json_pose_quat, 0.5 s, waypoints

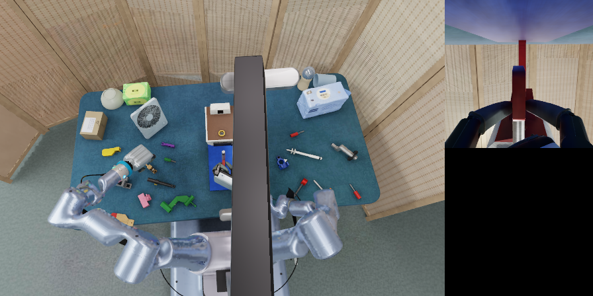R 361 -8 88, 98 -5 -19, 5 100 0, 11, tips 3 80 129, 5 117 135, -7 87 84, -25 86 81, -44 91 80. L 390 333 51, 0 0 -100, 74 -67 0, 33, tips -1 66 136, 1 122 144, 11 83 87, 29 84 82, 48 90 80. Camera -38 22 1253, 37 -2 -93, -8 -100 -1
{"right": {"position": [0.361, -0.008, 0.088], "rotation": [0.637, 0.021, 0.770, -0.016], "gripper": 0.011, "thumb": [0.003, 0.080, 0.129], "index": [0.005, 0.117, 0.135], "middle": [-0.007, 0.087, 0.084], "ring": [-0.025, 0.086, 0.081], "little": [-0.044, 0.091, 0.080]}, "left": {"position": [0.390, 0.333, 0.051], "rotation": [0.000, -0.915, -0.405, 0.001], "gripper": 0.033, "thumb": [-0.001, 0.066, 0.136], "index": [0.001, 0.122, 0.144], "middle": [0.011, 0.083, 0.087], "ring": [0.029, 0.084, 0.082], "little": [0.048, 0.090, 0.080]}}

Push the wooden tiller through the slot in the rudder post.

{"right": {"position": [0.394, -0.006, 0.069], "rotation": [0.644, 0.021, 0.765, -0.015], "gripper": 0.000}, "left": {"gripper": 0.030}}
